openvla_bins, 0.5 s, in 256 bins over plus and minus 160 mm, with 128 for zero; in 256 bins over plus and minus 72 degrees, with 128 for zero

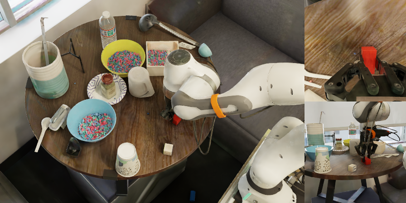R 78 54 1468, -1 54 84, -64 64 -42, 30. Camera 1284, 1 -54 -84

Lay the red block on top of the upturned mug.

122 100 98 128 128 128 1
